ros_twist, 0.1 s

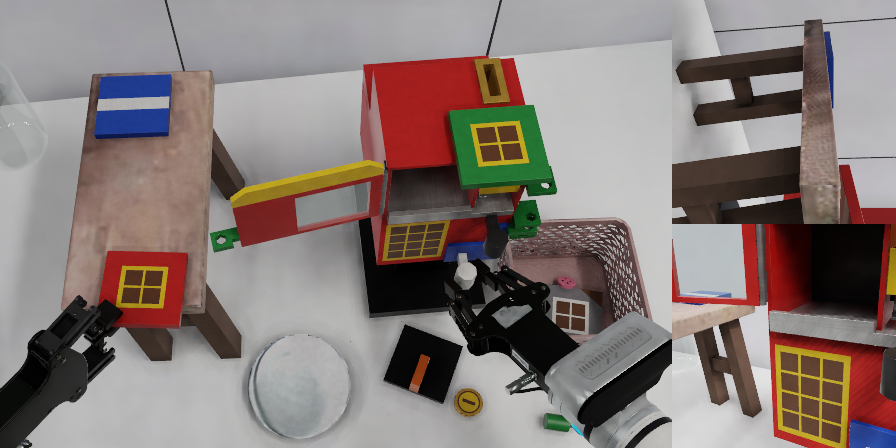R 394 -83 138, 84 42 -35, 44 -90 0, 29. L 370 245 207, 74 -66 -13, 9 -8 99, 8. Camera 109 81 834, 46 -6 -88, -12 -99 0

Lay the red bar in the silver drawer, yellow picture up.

right_twist: {linear: {x: 0.000, y: 0.000, z: 0.000}, angular: {x: 0.00, y: 0.00, z: 0.00}}
right_gripper: {position: 0.030}
left_twist: {linear: {x: 0.000, y: 0.000, z: 0.000}, angular: {x: 0.00, y: 0.00, z: 0.00}}
left_gripper: {position: 0.000}
